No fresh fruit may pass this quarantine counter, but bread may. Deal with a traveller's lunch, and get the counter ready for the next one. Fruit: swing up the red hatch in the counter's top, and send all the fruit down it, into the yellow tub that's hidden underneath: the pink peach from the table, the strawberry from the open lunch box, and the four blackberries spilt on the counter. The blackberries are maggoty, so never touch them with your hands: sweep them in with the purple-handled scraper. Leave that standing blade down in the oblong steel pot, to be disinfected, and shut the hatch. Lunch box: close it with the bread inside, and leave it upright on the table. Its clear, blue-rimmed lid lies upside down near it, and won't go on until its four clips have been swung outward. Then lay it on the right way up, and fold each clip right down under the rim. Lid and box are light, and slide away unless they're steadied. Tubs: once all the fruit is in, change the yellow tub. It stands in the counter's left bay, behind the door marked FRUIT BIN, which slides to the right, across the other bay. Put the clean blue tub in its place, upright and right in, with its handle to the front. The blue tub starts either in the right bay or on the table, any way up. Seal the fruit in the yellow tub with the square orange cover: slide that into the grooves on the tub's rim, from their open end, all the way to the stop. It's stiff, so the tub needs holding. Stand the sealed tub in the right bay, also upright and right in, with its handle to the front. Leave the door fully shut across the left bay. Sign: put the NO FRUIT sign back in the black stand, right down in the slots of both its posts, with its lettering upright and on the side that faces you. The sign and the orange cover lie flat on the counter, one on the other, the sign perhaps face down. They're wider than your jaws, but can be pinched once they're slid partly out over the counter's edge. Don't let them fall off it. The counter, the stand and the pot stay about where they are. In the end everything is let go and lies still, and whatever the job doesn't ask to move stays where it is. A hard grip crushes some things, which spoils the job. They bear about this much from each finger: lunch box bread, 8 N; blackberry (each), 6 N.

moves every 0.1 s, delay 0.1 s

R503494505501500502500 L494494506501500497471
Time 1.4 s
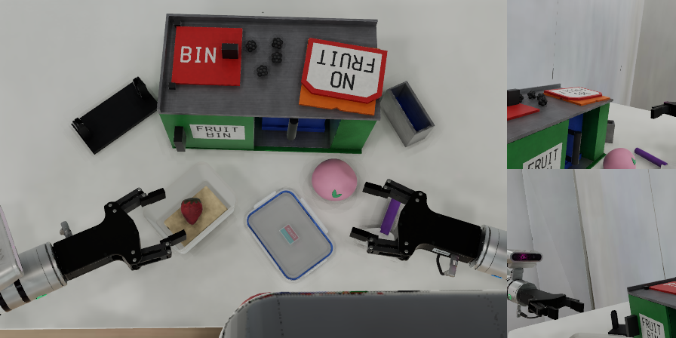C570 R534663295406507534535511593060e589617242 L474663294588517544546489412059e435619234

R505489511501500503500 L488488511503500494471
R508485515502500504500 L483485516504500494481
R508485514502500504500 L482485516504500494500
R503485503498500507500 L494482507501500491500
R498486492496501511500 L506478497498500487500
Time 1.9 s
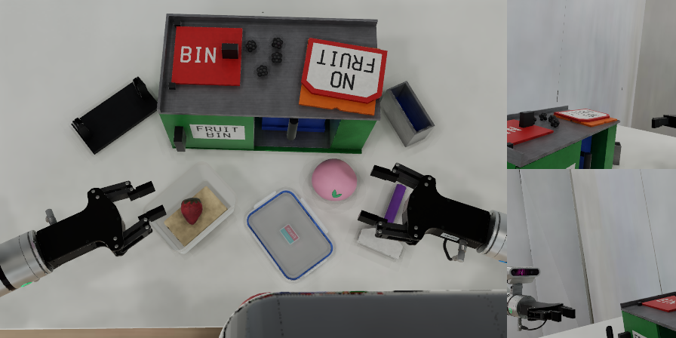C570 R536657299406501535534512593060e593613250 L469657298589506545545488412031e424612244

R494489485494502512500 L515479489498499485500
R494489484494502512500 L515481488497499484500
R492490484494502508500 L516483488497499489500
R490490485495501504500 L517485488497499493500
R493493492497501500500e512477537 L515490501494495503500e464453545
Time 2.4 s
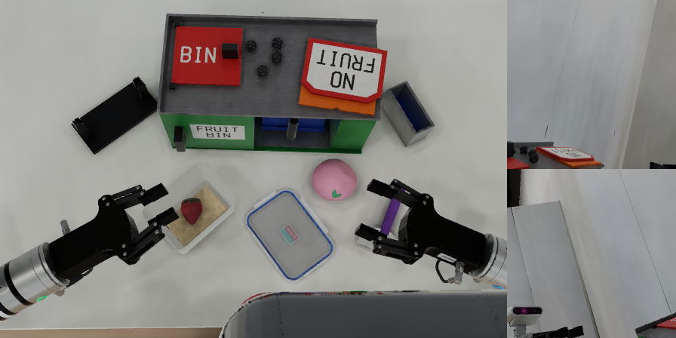C570 R533652292408488538534526590060e592614249 L476648293588488547543475413031e423610246

R499494500e507486521 L509492509493494508500e469452541
R501498502 L513491517491490514500e474445540
L517496536489482518500
L518501552488477520500
L517503558488475519500
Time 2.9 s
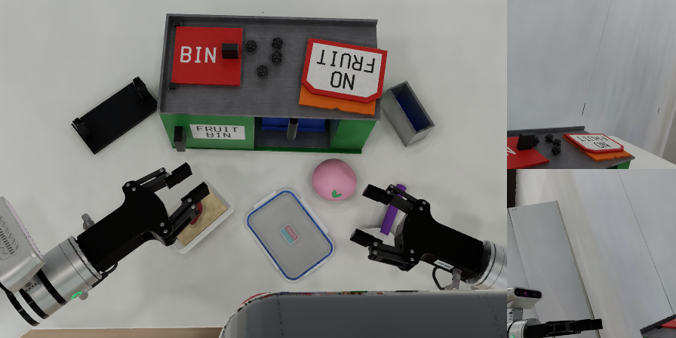C570 R532650291408489539535528590060e595609258 L484646303575512565566475429031e412588264

L515505559488474518500
L514508558487474515500
L516511557486474513500
L514511547491473511500
L514510537496473510500
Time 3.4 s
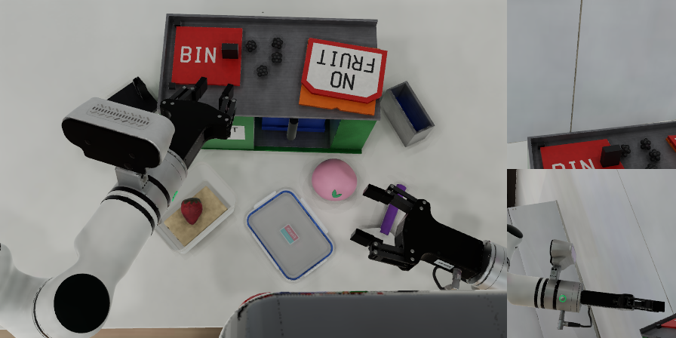C570 R532650291408489539535528590060e595608258 L489648334530542586595491472031e424583277

L512509515500482506500
L507504503504489504500
L502503499503495503500
L504501498
hold
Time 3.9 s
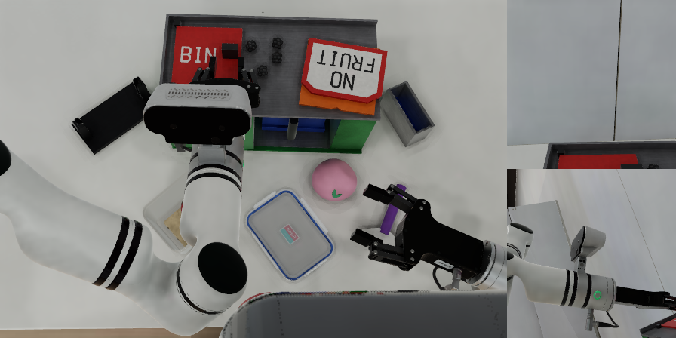C570 R532650291408489539535528590060e595608258 L492651341504542590600500496031e445591281

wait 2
L501505510
L501510519
L502509519
L503507514
L503506512
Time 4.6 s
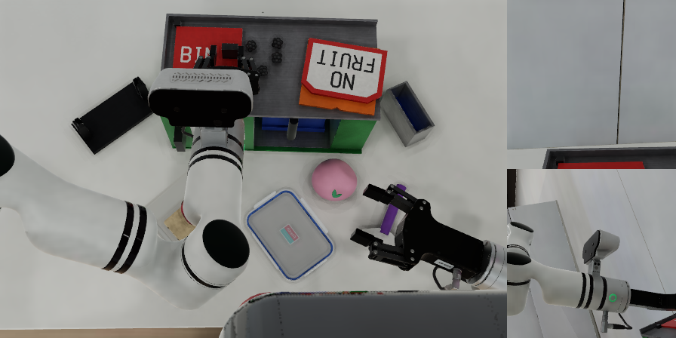C570 R532650291408489539535528590060e595608258 L492654348503542591600501496031e446591281

L502507512
L502504507
L502501502
L501500500
L501501499
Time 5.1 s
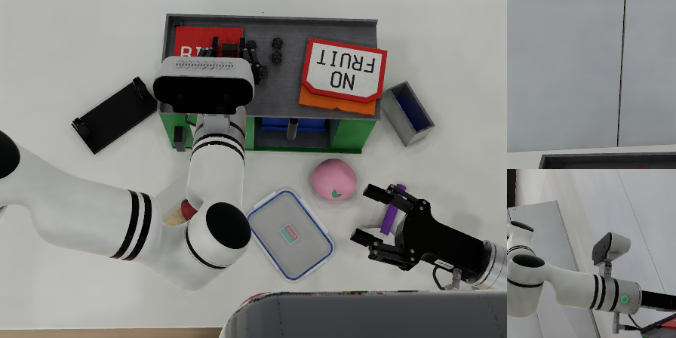C570 R532650291408489539535528590060e595608258 L492656352504542591600501496031e447591281

hold
L500500500500500499488
L500500500500500499488
L499500500500500500492
hold
hold
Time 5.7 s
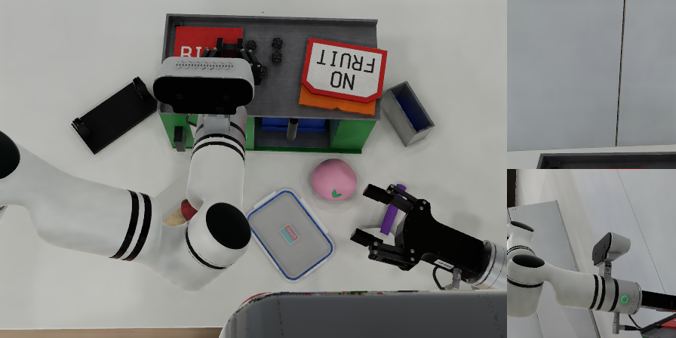C570 R532650291408489539535528590060e595608258 L493656352504542591600500496022e445591281

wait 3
L497493500500500489500
L495486500499500478500
L491484500498500473500
L488483500499500471500
L486484501499501470500
L484485501499501471500
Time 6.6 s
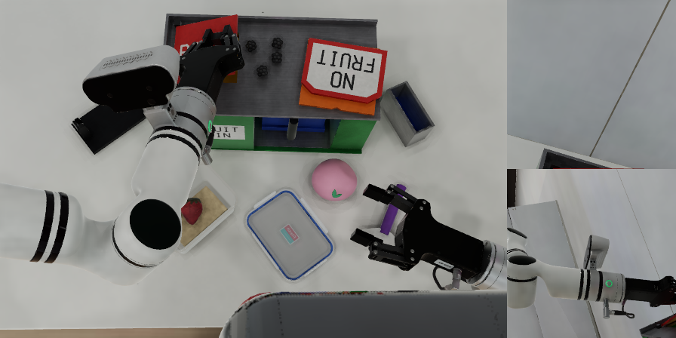C570 R532650291408489539535528590060e595608258 L489648352521538590590457497022e429588277

L481487501499501471500
L480488501499500471507
L479491501499500472500
L478493501500501473500
L477496501500501473500
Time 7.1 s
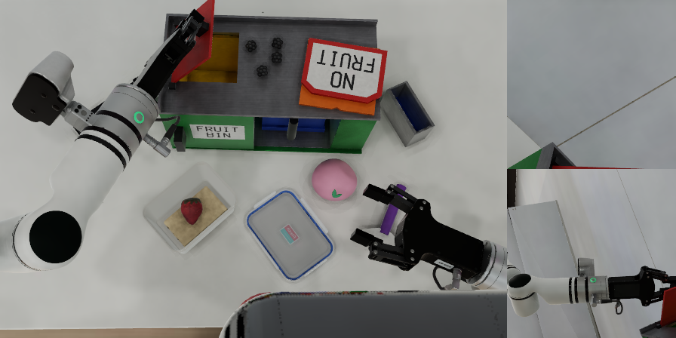C570 R532650291408489539535528590060e595608258 L480642352539523589553415499022e412589264

L477498501500500473500
L477501501500500473500
L479503501500500473500
L482504500500500475500
L484505500501500477500
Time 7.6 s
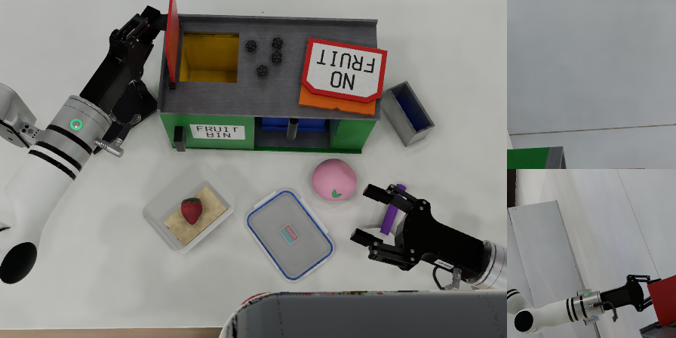C570 R532650291408489539535528590060e595608258 L468642353546502589502400501022e412596258

L488505500501500482500
L493504500501500487500
L498501500500500493500
hold
hold
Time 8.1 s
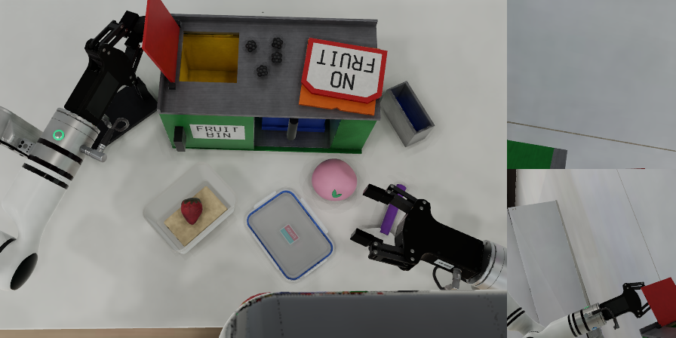C570 R532650291408489539535528590060e595608258 L464644353545491589477403501022e421604257

hold
hold
R502504503493505503460 L500500500500500500514
R503508505486510506460 L500500500500500500513
R505513507479515508472 L500500500500500500509
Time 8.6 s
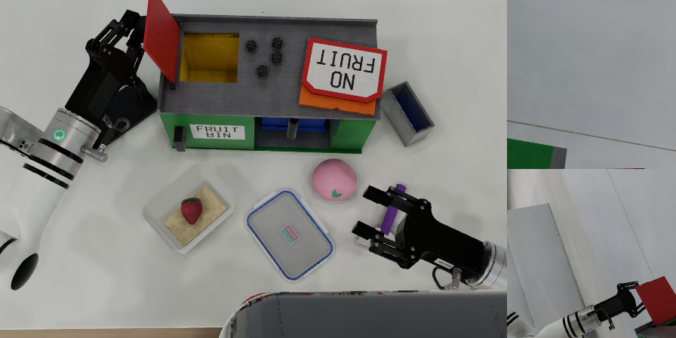C570 R533651292411490544538534586039e595609258 L464644353545491589477403501029e420604257

R505515508475517509490
R507516509474518509500 L493503484499500500500
R508516510474519509500 L487505468497501501500
R508516511474519510500 L497510459487501504500
R504510506485511506500 L503505474488501504500
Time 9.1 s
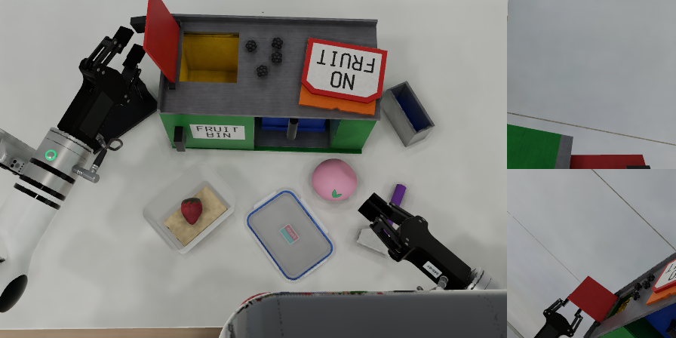C570 R536659297430503571551572547021e597608257 L463645344546495589479402506034e415601253

R504510506485511505500 L512506470483502505500
R507513509478516508500 L525515465479500509500
R507515509474518510500 L539520461476500508500
R509516510474518509500 L542526469477500507500
R509516510474518509500 L545530473477502506500
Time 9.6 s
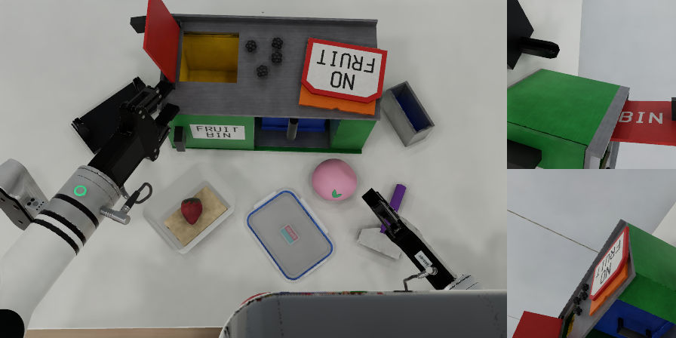C570 R539666301450524583546589502021e599605260 L475652328545531584494407537034e404590250

R509516509474519509500 L550532479478503506500
R508516509475519509500 L553532483479504506500
R508516509475518509500 L555531484478503507500
R508516509474518509500 L556529484476501508500
R507516509474518509500 L556531486477500507500
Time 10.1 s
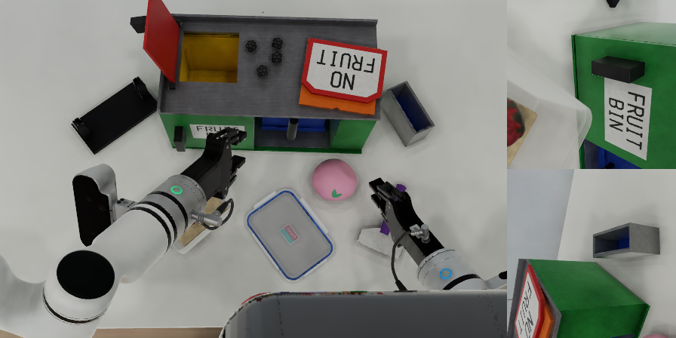C570 R543674306471556577522583448021e601598267 L498670318540567563507429571034e418590269

R506516508474518509500 L552532489478500507500
R505515507476517508500 L540528492484501504500
R504514508477516508500 L531520496490501501500
R502511506483512506500 L514513497495500501500
R503506507489508503500 L508503497
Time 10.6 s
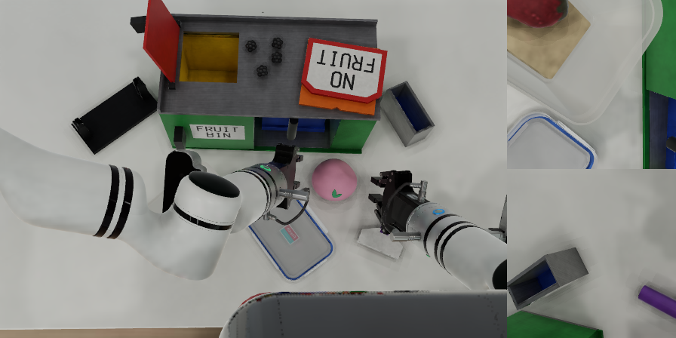C570 R544683309480582554489553416021e602585276 L516683315533585541512453587034e444586284

R501503503495504502500 L502500498
R501500504
hold
hold
hold
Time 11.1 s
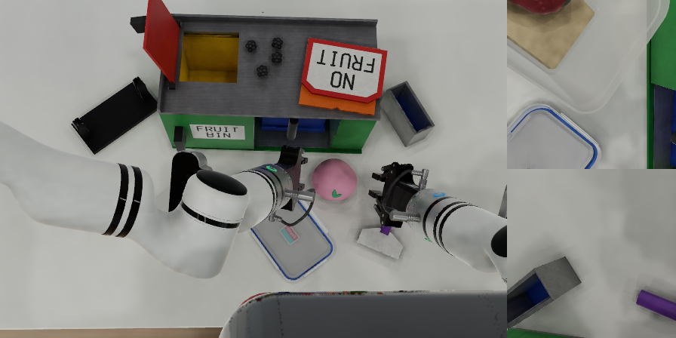C570 R545684310481585549484547413021e601582278 L517684314533585541512453588034e446586284

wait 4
R498511504 L504511503500500500486
R496521508 L506522506500501500486
R495523507 L508523505499501500491
R494520505 L507520504
R492511503 L509511501
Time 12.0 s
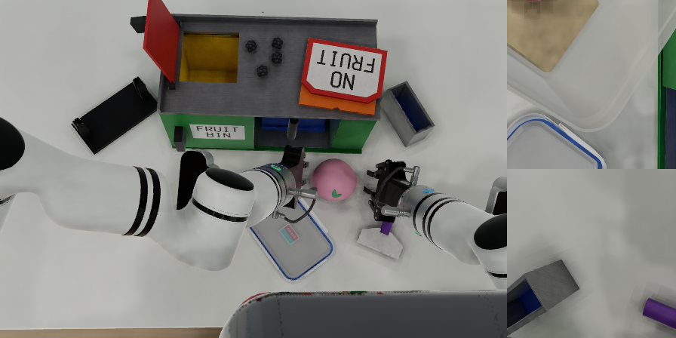C570 R544691313481585550483547413021e599585278 L519691317533585540513454588021e449589282

R490504500 L510504498
R489500501 L511500497
R491500502 L509500499
R494499502 L506500499
R496499500 L504499499
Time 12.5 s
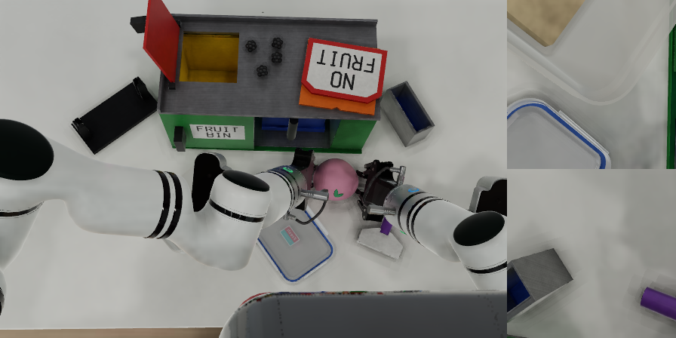C570 R541693314481585549483546413021e595588279 L523693317533586540513454588021e453591282

R498499501 L502499500
R498499500 L502499500
R498499500 L502499500
R498499500 L502499500
R498499500
R498499500
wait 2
R498492500 L501492499
R498483500 L502483499
R494471502499499500500 L496471500
R489464502498499501500 L491463500499499500500
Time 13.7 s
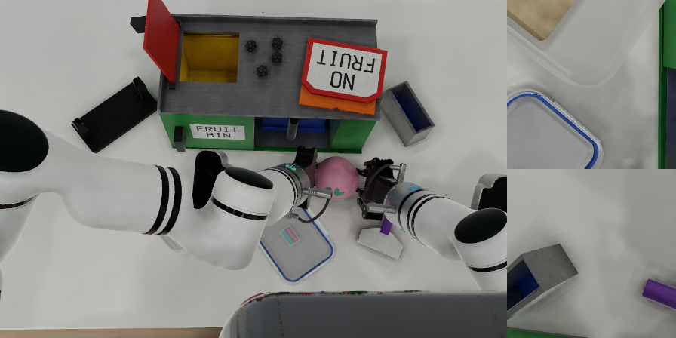C570 R540689314482586548483546413020e594584281 L523688316533586540513454588021e452588283

R478461503498498501500 L480462502498498500500
R471463502498498500500 L474464500498498499500
R465465504499496501500 L467467502499497500500
R464466505500496501500 L467468504500496500500
R465466508501496502500 L468467506501496501500
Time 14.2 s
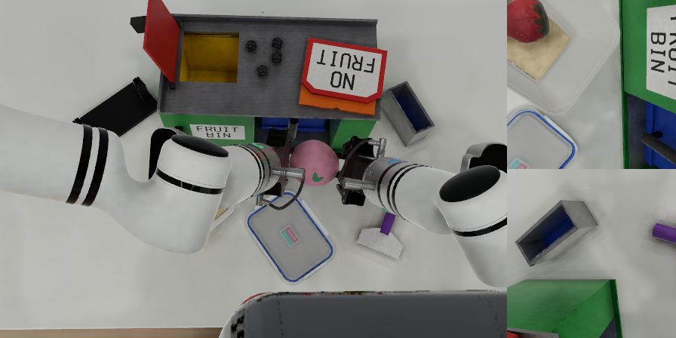C570 R528671314480587545486542411020e587570288 L511671316531587539510457590021e440574287

R465466510502495502500 L468466508501495501500
R467467514502495502500 L470466513501496501500
R468468519501496502500 L471467517501497501500
R470476528501497501500 L473475527502497500500
R471484536 L474484534502497499500
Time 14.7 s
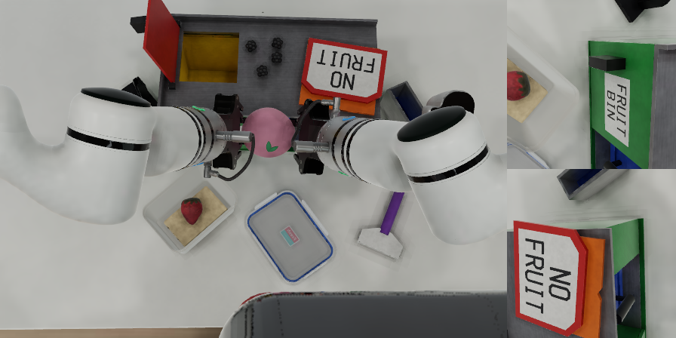C570 R513656321475586544493544410020e577559292 L495656322526587541505456590021e428559285

R472491539501498502500 L475492538501496499500
R472495539501497502500 L475496537501496499500
R475500540501497501500 L478499538501495499500
R475503539501496500500 L478503538501494498500
R479506532500497500500 L483506532500494498500
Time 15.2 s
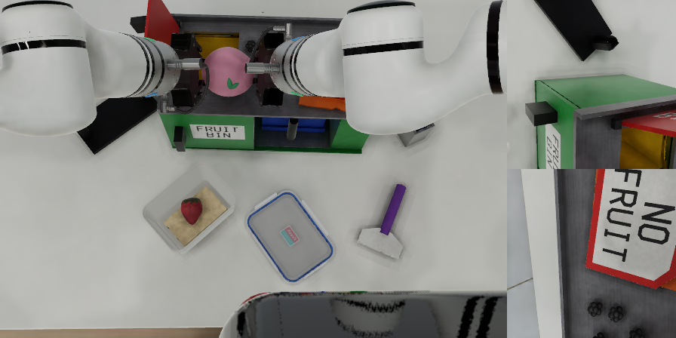C570 R500653342473585545499547412020e567557292 L483652341525586545500453588021e424553283

R483508526499498500500 L486509524499495498500
R491506512 L494507511499497498500
R496503502 L498504502
R498501499 L500503498
L501502498
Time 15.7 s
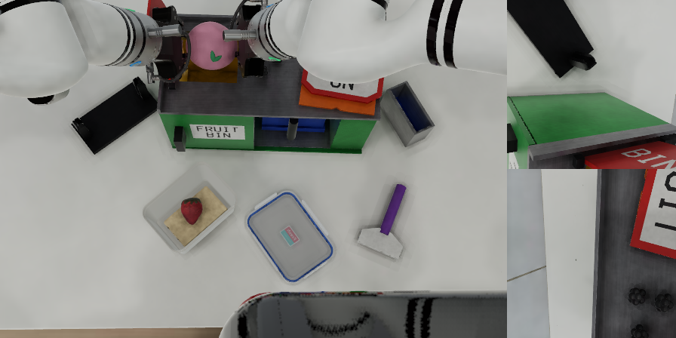C570 R495655350472585544502547412020e560562292 L478654350524585547494453588021e424554284

L501502498
L501502498
L501501498
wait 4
R504499500 L499500500
R508499500 L498500500
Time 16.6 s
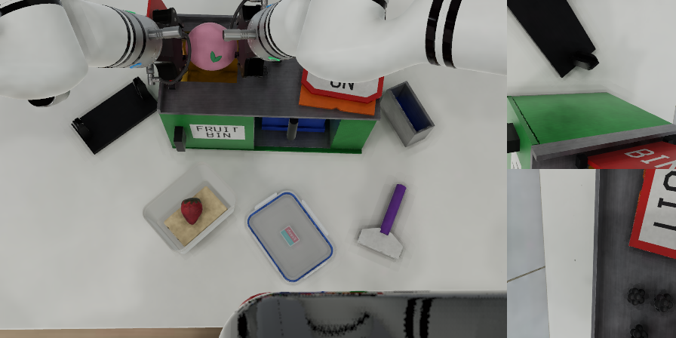C570 R495655350472585544502546411020e561562292 L478655349524585547494453588021e424555283

R513500501 L497500500
R516501502 L495500501
R513502503 L494500501
R510502503 L493500502
R508502502 L493500502
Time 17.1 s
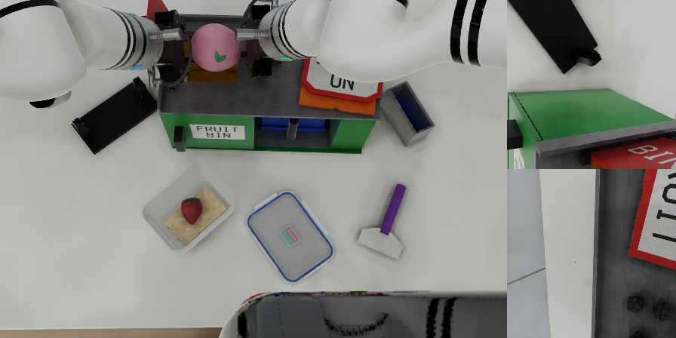C570 R497654350470585544502546411020e564561292 L479655349526585546494454588021e424555283

R508502502 L494499502
R508502502 L494499503
R507502501 L495500502
R506502501 L497500501
R503501500 L498500501
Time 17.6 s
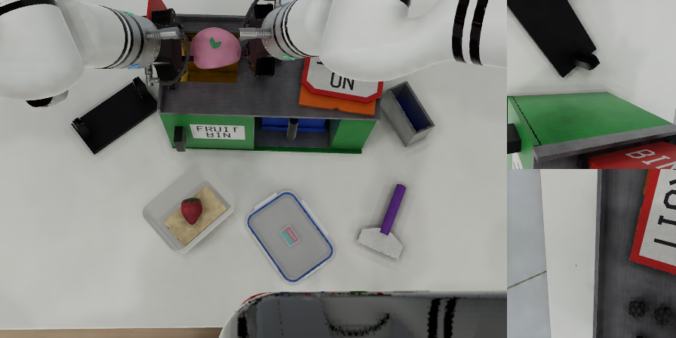C570 R499655351471585544502546411020e564561292 L478655349525585547493454588021e424555283

R502501500
hold
hold
hold
R504485494499498499510 L498484494499503501525
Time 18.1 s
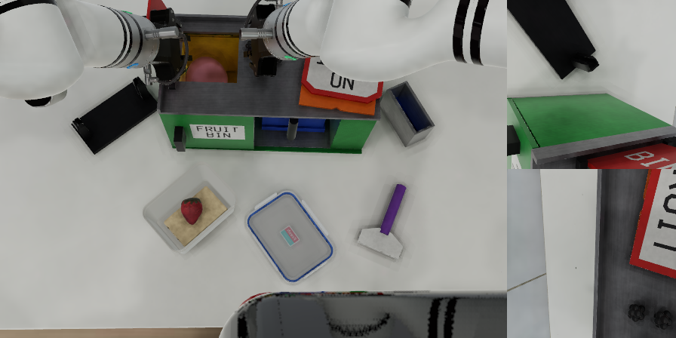C570 R499655351472585544502546411020e565560292 L477655349524585547494453588021e424554283

R508469489499497498510 L497468487498506502525
R522473478499491494507 L501474476497516507517
R536489465498483490500 L504491464495526511500
R545507461496481490500 L504510454494529513500
R546515464496482491500 L502519453495529513500
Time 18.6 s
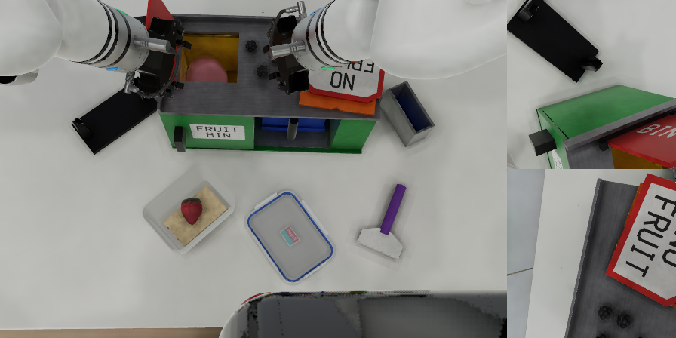C570 R509648338473590536524542413029e575552291 L477648337525591534526460588045e422547281

R546521464495481490500 L501530451495530514500
R545522464495479490500 L502534453495530514500
R545527468495479490500 L504537454495530516500
R544532471496480490500 L506538456496530517500
R542537474495481490500 L506539458497531516500
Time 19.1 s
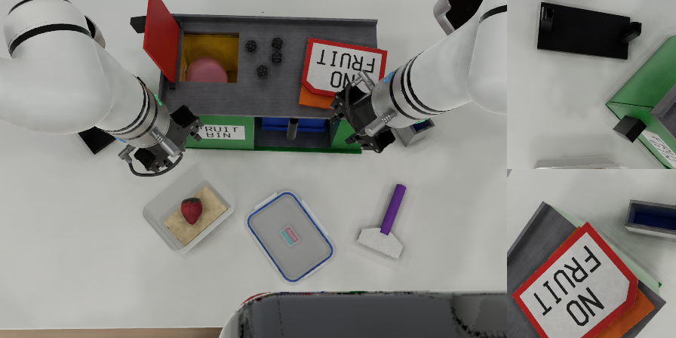C570 R532660320480596519563527428029e590553288 L477664314512598516575481563045e428551285

R540540475494481490500 L504539460496531514500
R538542478492482490500 L502530474496524510500
R536544479491482489500 L503520487497517506500
R525539485495487490500 L501509497499508503500
R514533488498491491500 L502503497
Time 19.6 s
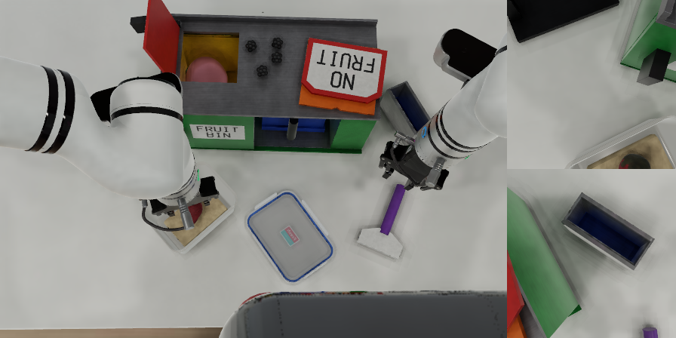C570 R553680309496600504588506453029e592563287 L478678301498600508596499528045e440560289

R503517495500495496500
R499506498
hold
hold
hold
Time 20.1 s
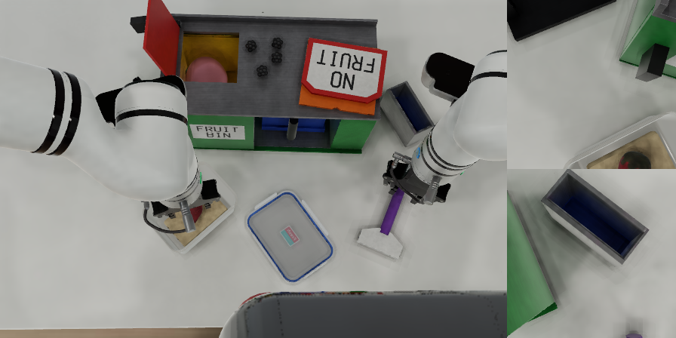C570 R555686307501600504591500458029e589569288 L478679301498600508596500527045e441561289

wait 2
R498510500 L500510500
R498520499 L499520501
R499523497 L500523499
R499520497 L500520498
R499511499 L501511498
R500504498 L500504498
